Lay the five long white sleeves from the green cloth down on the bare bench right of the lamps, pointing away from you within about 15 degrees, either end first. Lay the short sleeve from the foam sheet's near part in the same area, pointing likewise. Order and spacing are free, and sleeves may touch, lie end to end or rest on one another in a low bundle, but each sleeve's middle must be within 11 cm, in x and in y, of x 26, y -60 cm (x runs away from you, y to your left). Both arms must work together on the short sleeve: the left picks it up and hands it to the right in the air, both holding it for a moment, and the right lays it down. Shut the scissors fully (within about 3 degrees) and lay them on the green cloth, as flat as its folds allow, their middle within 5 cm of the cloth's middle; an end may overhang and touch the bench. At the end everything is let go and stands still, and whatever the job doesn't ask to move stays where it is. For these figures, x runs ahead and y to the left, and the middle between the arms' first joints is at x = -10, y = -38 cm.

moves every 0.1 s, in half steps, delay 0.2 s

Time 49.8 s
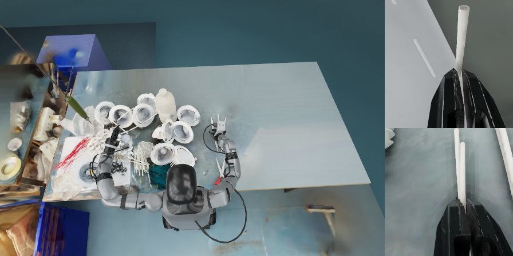C562 R528786394475564573596528508005e549755317 L405723369526476594456583533004e410721284

hold
hold
R500500500500500500520
R500498500500500500520
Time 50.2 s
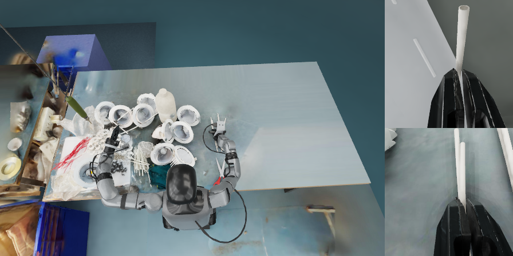C562 R528785394475563573596527509005e549755317 L405723369526476594456583533004e410721284

R500494500500500500515
R500490500
R502470493489490494500
R502450484479480490500
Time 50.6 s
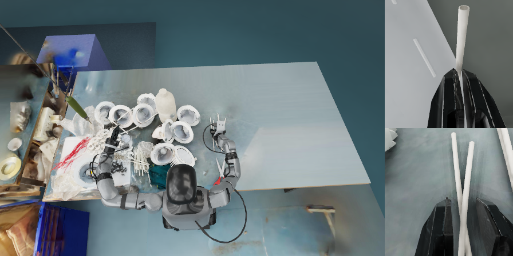C562 R528785394475563573596527509023e549753319 L405723369526476594456583533004e410721284

R505460473475472480506
R504490460475470474506
R501508458477468470507
R506504463482470467500
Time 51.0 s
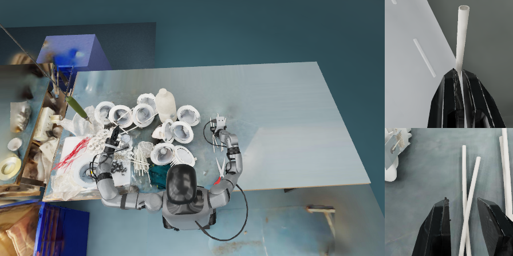C562 R527777392471572563596519521028e550745322 L405723369526476594456583533004e410721284

R506504466484470466507
R508506465484470466505
R509508466485470464507
R512508466485470464505
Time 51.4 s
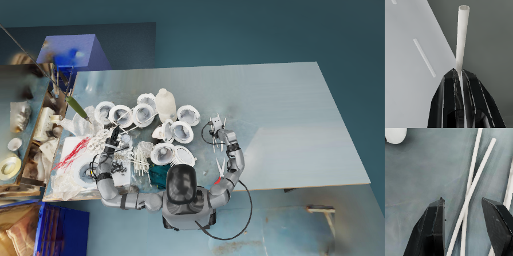C562 R527776386475583550592504539036e551738324 L405723369526476594456583533004e410721284

R511504468487470466506
R515506466487470466500
R515506466488468467506
R516504468488468467500
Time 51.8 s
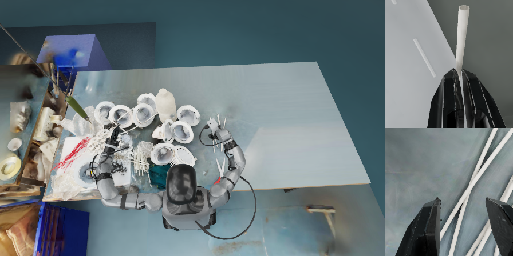C562 R527776380482590540581491557043e550733326 L405723369526476594456583533004e410721284

R518500469491468470505
R516502468491466470500
R519502468492466472500
R516502468492464472500
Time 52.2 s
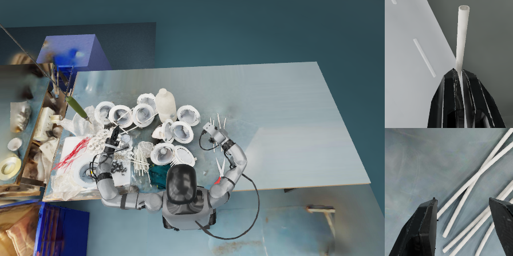C562 R528776374491595531564482574049e551727325 L405723369526476594456583533004e410721284

R518500469492464474500e507462490
R518498469492464474500e509462489
R520502466489464477500
R516504465489462480500
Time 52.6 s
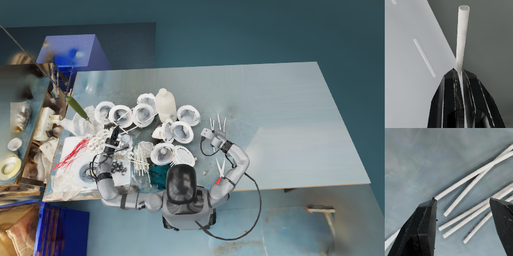C562 R529775369499597526541477588050e552722324 L405723369526476594456583533004e410721284

R519498471492462480500
R519496471493460481500
R519498471493460481500
R519498471495460483500
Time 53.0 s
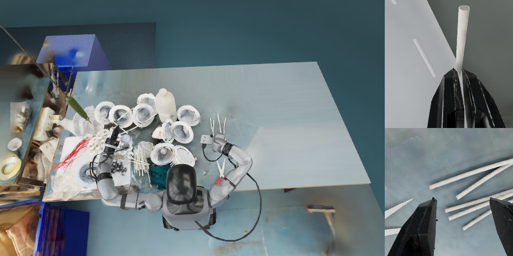C562 R531776361504598518515482597050e554717321 L405723369526476594456583533004e410721284

R516498468493458484500
R518498466493458484500
R515500464493456487500
R515500464493456487500
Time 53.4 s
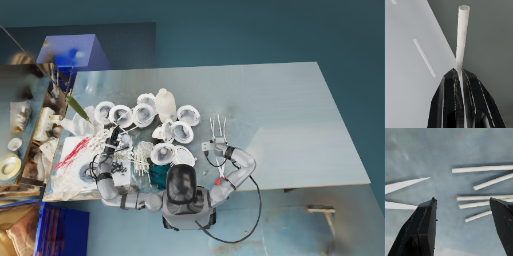C562 R533776355508599515488487598050e557714317 L405723369526476594456583533004e410721284

R514500459493456490500
R512502458492454491500
R511504454492454494500
R509506452493454496500
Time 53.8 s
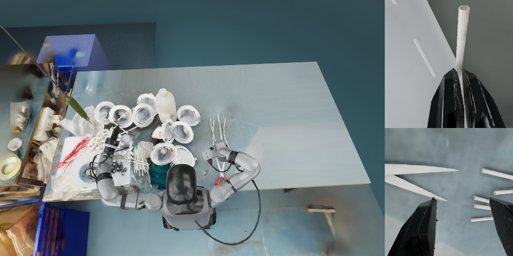C562 R535776346510599511460493592050e561712312 L405723369526476594456583533004e410721284

R508508448493456498500
R508508445492454500500
R508510442490454501500
R508514439489454503500
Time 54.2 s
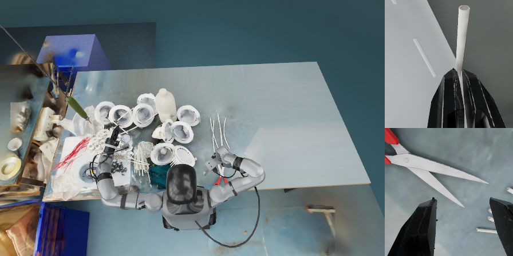C562 R536776337507599509437497577050e565712304 L405723369526476594456583533004e410721284

R508514439489458503500
R508514448489464503500
R508512456490470501500
R508510473494482500500
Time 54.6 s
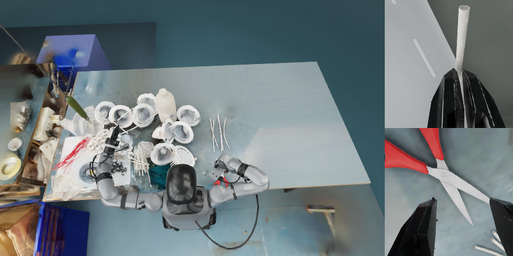C562 R536778327503600505419499559050e568712296 L405723369526476594456583533004e410721284

R506508477494488500500
R507508479494490500500
R507508479494490500500
R509508480494492500500
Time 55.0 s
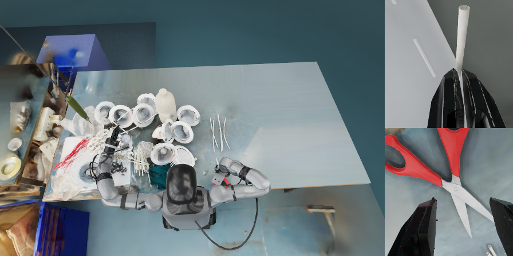C562 R536778322501600503413500548050e569713293 L405723369526476594456583533004e410721284

R507508482494492500500
R509508483494492500500
R507508482494492500500
R509508486
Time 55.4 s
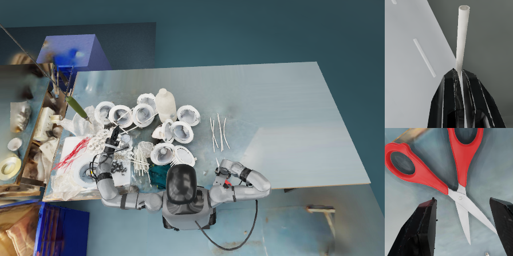C562 R536779319501600501409500542050e569713291 L405723369526476594456583533004e410721284

R509506492497454500500
R507506496497410500500
R510504499497424497500
R511504500497464497500
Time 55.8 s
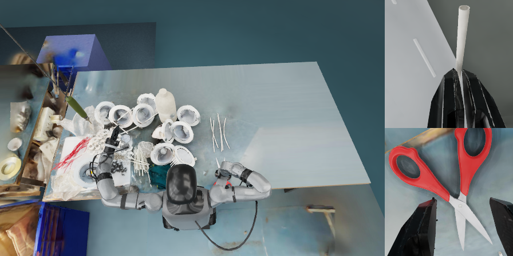C562 R536779317499600500401499516050e569713291 L405723369526476594456583533004e410721284

R508502503
R507502504
R506502503
R504504504
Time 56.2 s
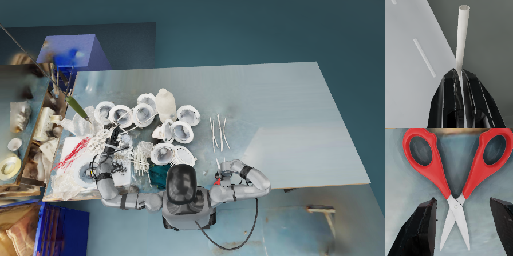C562 R537779317500600500400500498050e569713293 L405723369526476594456583533004e410721284

R503504503
hold
hold
hold
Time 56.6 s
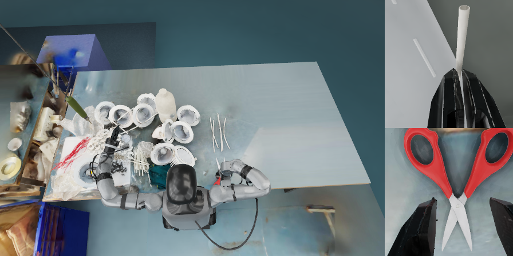C562 R537780317500600499400500500050e569713293 L405723369526476594456583533004e410721284

hold
R501506499
R503512500
R503514500
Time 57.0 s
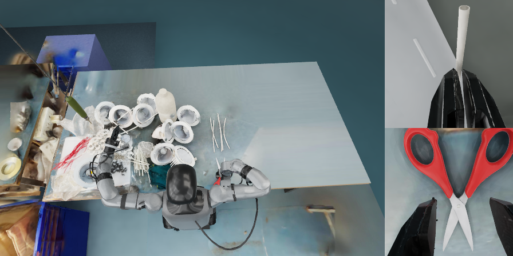C562 R537780317500600499400500501050e569713294 L405723369526476594456583533004e410721284

R503514500500502500505
R504516501500502500505
R503516500
R503516500
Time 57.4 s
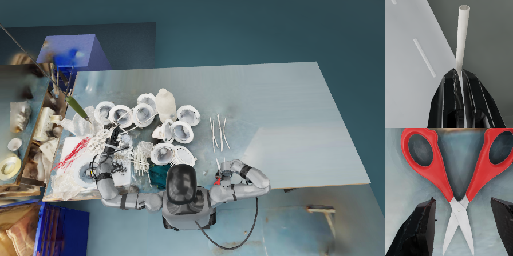C562 R538782317500600499400500501054e569713295 L405723369526476594456583533004e410721284

R503516500
R501512499
R501510499
R501510499
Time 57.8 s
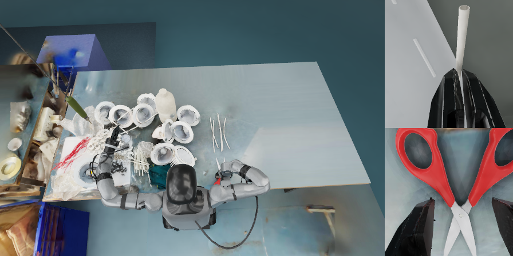C562 R538785318500600499400500501054e569713296 L405723369526476594456583533004e410721284

R501514499
R501514499
R501514499
R500500500
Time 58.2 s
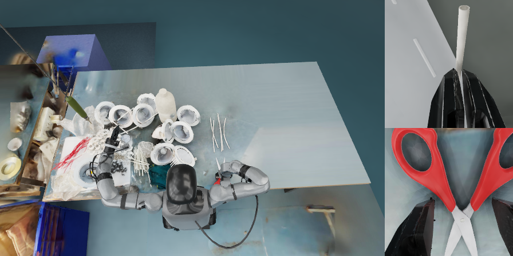C562 R538787317500600499400500501054e569714297 L405723369526476594456583533004e410721284

R500500500
R499498499
R500498497
hold
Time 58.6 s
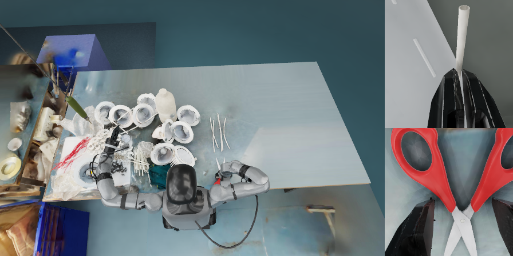C562 R538787318500600499400500500054e569714297 L405723369526476594456583533004e410721284

R500498497499498501460
R499496499499498501460
R499496499500500500460
R499496499500500500479
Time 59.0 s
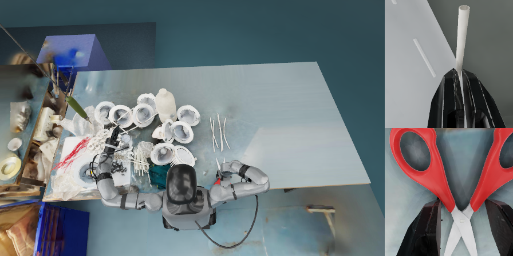C562 R538787318501600499400501500021e569714297 L405723369526476594456583533004e410721284

R499498501501500501480
R500498500500500500480
R500498500500500500480
hold
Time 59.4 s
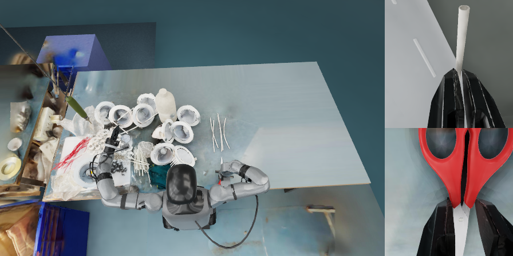C562 R538786318500600499400500500021e569714297 L405723369526476594456583533004e410721284

R500492500
R500484500
R500460500
R499440499
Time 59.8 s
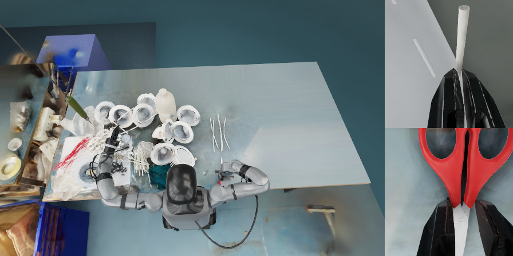C562 R538785318500600500400500501021e569713295 L405723369526476594456583533004e410721284

R497454497
R497480494
R500498497
hold
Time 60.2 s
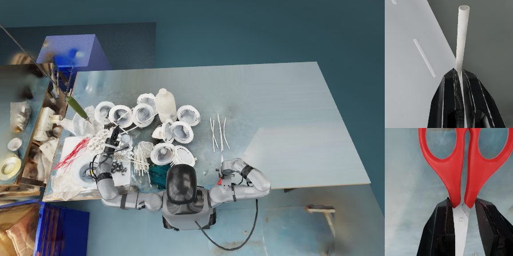C562 R538778317500600499400500500021e569712292 L405723369526476594456583533004e410721284

hold
R480482511494516503490
R459466523490530507490
R440454533487542510490
R439452531486546511490
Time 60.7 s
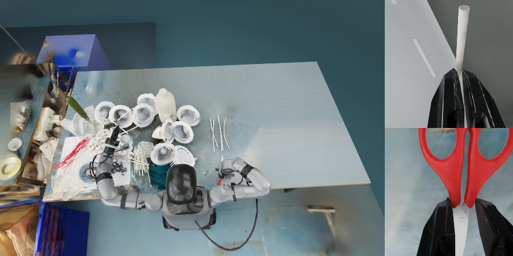C562 R535775319499600497400499506021e568712295 L405723369526476594456583533004e410721284

R439450531486548511490
R440450533486548511490
R438450534484548510490
R437450533484548510490
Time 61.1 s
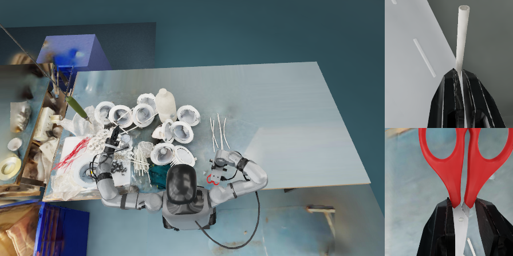C562 R524767325491599490406495533021e565710303 L405723369526476594456583533004e410721284

R434450530483548508490
R434452527483548505490
R433456520483548502490
R430458514482548498490
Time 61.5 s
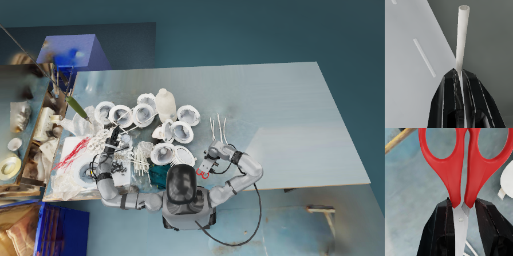C562 R513759329484597482418497557021e559706311 L405723369526476594456583533004e410721284

R429462504479546495490
R429464499479546493490
R430470487478542488490
R430474479476538484490
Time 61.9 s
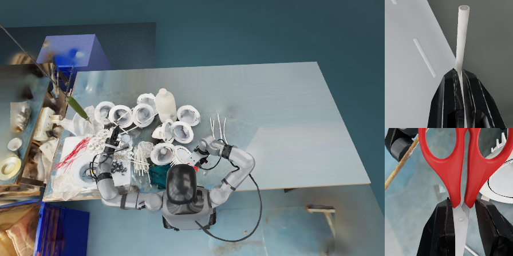C562 R501754329483595474434509575021e549702318 L405723369526476594456583533004e410721284

R430482470475536483490
R429486463475534480490
R427494465479534481490
R426498466483532483490
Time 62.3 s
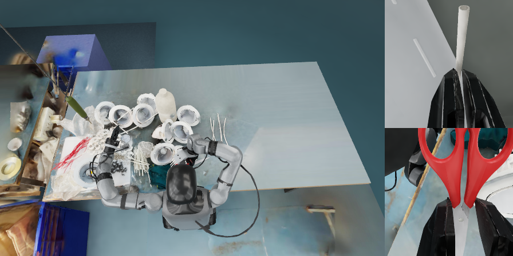C562 R489752323489592461452529583021e534698323 L405723369526476594456583533004e410721284

R423506474495532486490
R421514481503530489490
R421518484507530490490
R425522491514528492490
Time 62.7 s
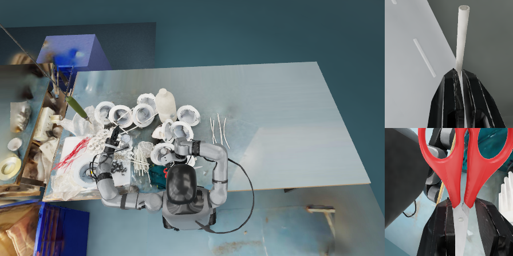C562 R476754317493590457470539587021e518699324 L405723369526476594456583533004e410721284

R425526497521524493490
R426532507530524496490e428526480
R426536510534522498490e430532476
R431540509533522499490
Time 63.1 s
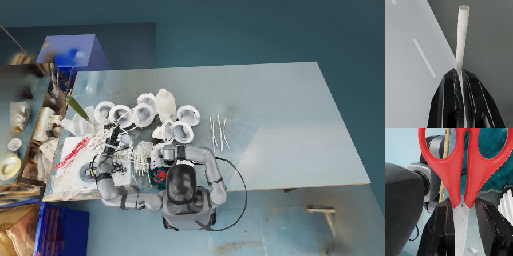C562 R464761315494594468484531594021e504703321 L405723369526476594456583533004e410721284

R439542511530520499490
R449536516525518501490
R459526518523514500490
R476526518514510500490
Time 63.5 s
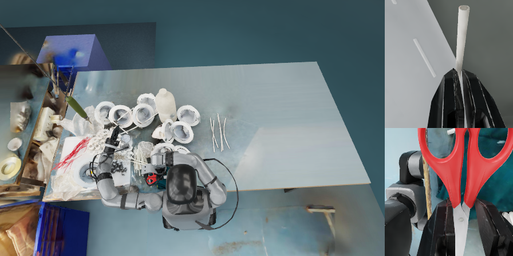C562 R453769313494598484493516598021e493709316 L405723369526476594456583533004e410721284

R487522521510508502490e493532507
R495522518506506503490e501532516
R497516514507504502490
R495510515507502502490
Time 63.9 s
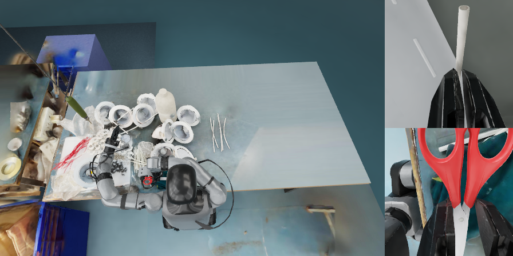C562 R450775313494599487497513599021e489713314 L405723369526476594456583533004e410721284

R498510513506502500490
R498514510
R501516513506502500490
R500514511
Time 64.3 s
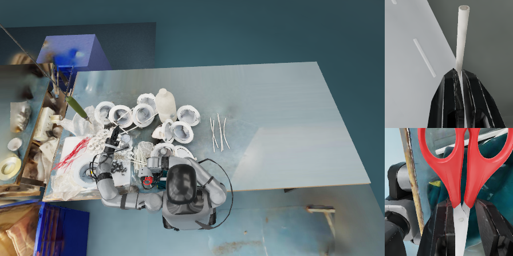C562 R450777314493599489497511599021e489716315 L405723369526476594456583533004e410721284

R500508511
R500502508e501512504
R500500508e501510504
R501498510
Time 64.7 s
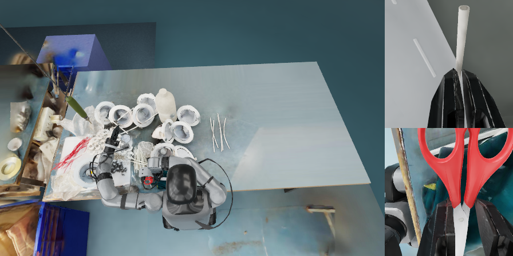C562 R450779314493599489497511599021e489718316 L405723369526476594456583533004e410721284

R500496511
R500498508
R500498508
R500500506
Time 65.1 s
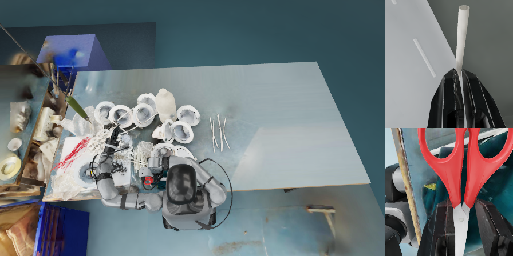C562 R450779315493599489497510599021e489719316 L405723369526476594456583533004e410721284

hold
hold
hold
hold
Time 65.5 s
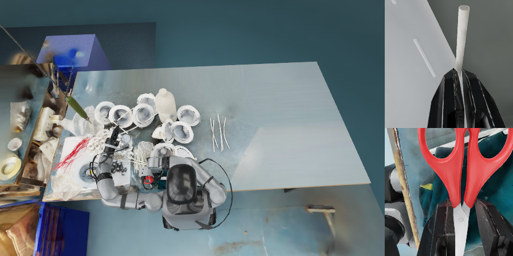C562 R450779316493599491497509600021e489719316 L405723369526476594456583533004e410721284

R500500500500500500514
R500500500500500500512
R501496499500500500511
R500494500
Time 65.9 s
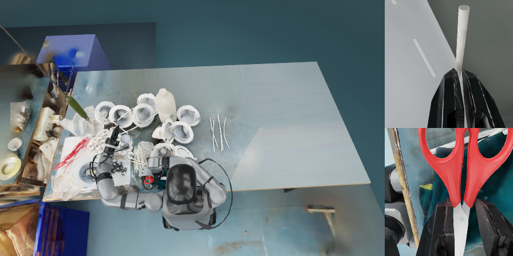C562 R450778316493599491497509600031e489719316 L405723369526476594456583533004e410721284

R499470504495500515500
R496446507491498531500
R493442513493498542500
R487452507500496547500
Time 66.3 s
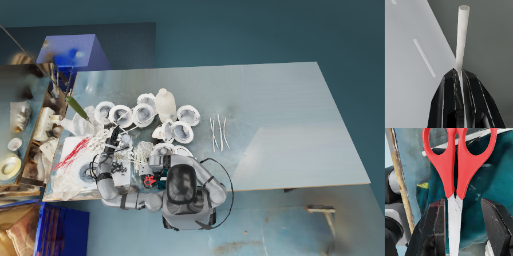C562 R450774319485598491500509600033e493718320 L405723369526476594456583533004e410721284

R481462510505496548500
R480462508508496548500e562540535
R478462515510498548500e556548527
R480460522512500550500
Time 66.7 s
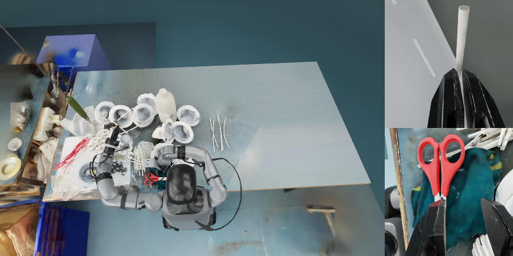C562 R449768323460591491498509600033e507721329 L405723369526476594456583533004e410721284

R480454528513502551500 L518500499501504499497
R478452524513502551500 L538502497500508500497
R481448524512504550500 L551504495500510500497
R484446527510508551500 L552504494500510500497
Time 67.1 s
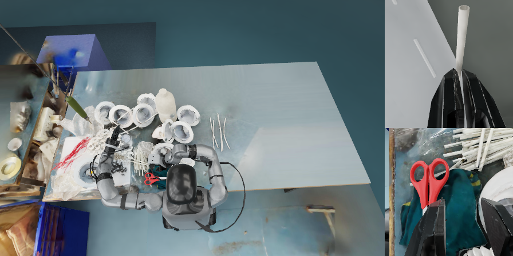C562 R447764329437577499501502600033e517730332 L408724369528476593457583534004e410721283

R487440529509512550500e537548495 L557502495501510501497
R487434529506514550500e531546492 L557502495501512501497
R489426532503520547495 L557500495501512501497
R495424535501524544495 L557500495501512501497
